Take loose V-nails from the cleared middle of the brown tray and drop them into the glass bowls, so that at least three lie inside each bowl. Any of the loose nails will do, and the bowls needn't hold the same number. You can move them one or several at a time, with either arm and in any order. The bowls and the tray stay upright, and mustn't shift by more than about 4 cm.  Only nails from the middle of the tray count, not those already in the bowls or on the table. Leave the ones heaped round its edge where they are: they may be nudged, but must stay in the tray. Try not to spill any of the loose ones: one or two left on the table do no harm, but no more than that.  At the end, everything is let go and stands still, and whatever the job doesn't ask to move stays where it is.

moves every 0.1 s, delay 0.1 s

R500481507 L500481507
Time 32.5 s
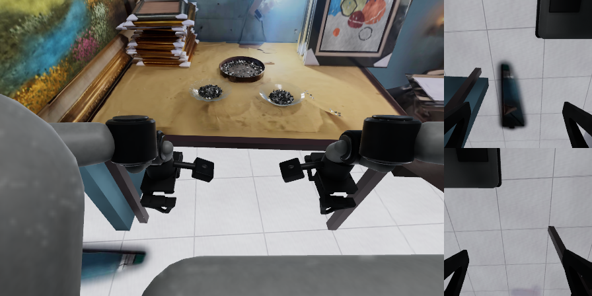C547 R559621316500600499499501600089e615531264 L469620317499600502500502400089e415531262

R500463514 L500463514
R501451523 L500450522
R500451521 L501451519
R500473510e494480498 L501473509e506481498
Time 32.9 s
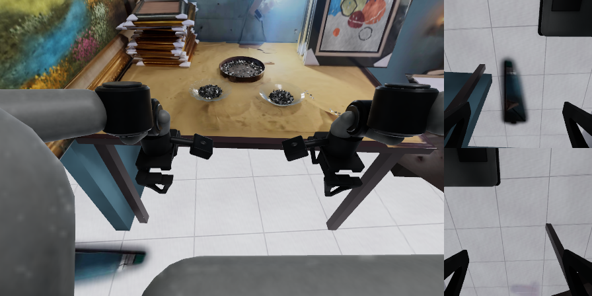C547 R559603323500600499499501600089e614525264 L469602324499600502500502400089e416525261

R501491505e496488499 L500492503e504489499
L499503499
R498502499 L503503498
R500502498 L501503498
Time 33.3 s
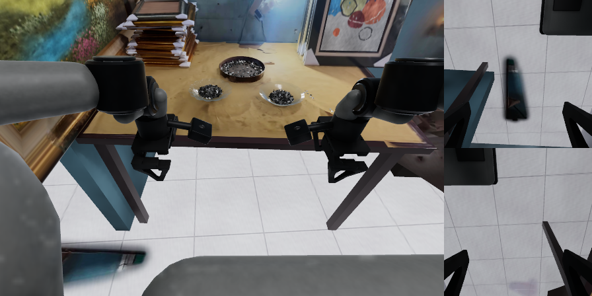C547 R559601324500600500499500600089e613522263 L468600325498600502500502400089e417522261

R500502498 L501504498
L501503499
hold
B505500500
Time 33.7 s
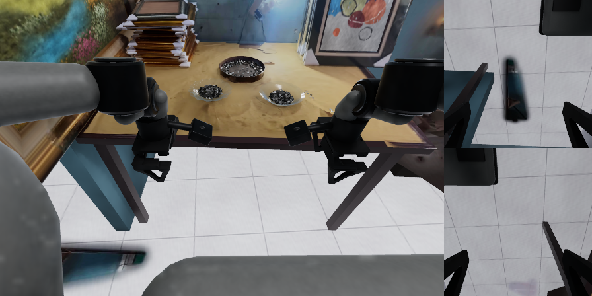C547 R559602324500600500499500600089e613522263 L469601324499600502500502400089e417522261

B510500500
B515499500
B518499500
B519499500
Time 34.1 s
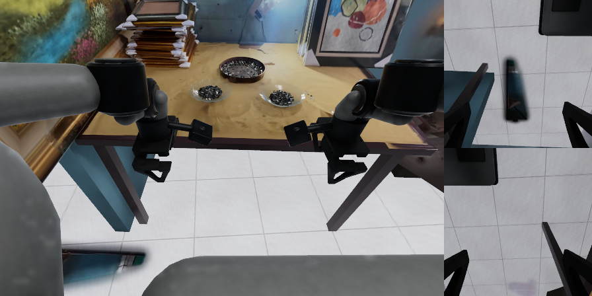C547 R559602325500600500499500600089e613522264 L469601325499600502500502400089e417522262

B519499500
B518499500
B518499500
B518499500
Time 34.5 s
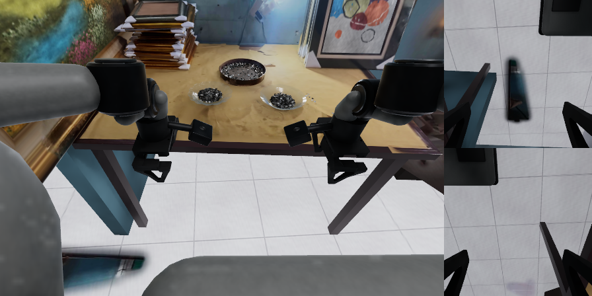C546 R559597329500600500500500600089e612518269 L469597331499600502499502400089e416518268

B518499500
B519499500
B519499500
B519499500
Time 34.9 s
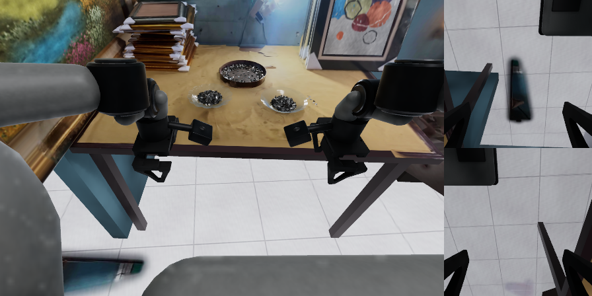C547 R558597329500600500500500600089e611518269 L467597331499600502500502400089e415518268

B519499500
B519499500
B519499500
B518498500
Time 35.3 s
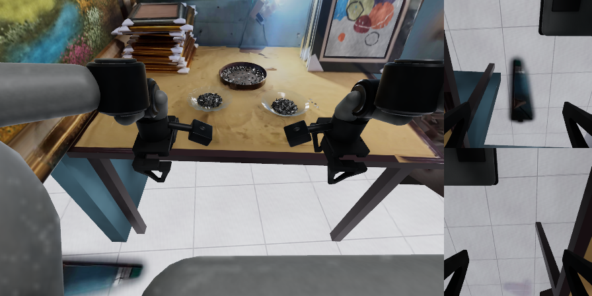C546 R560601329500600500498500600089e614522269 L469601329499600502501502400089e419522265

B518498500
B518498500
B519499500
B519499500
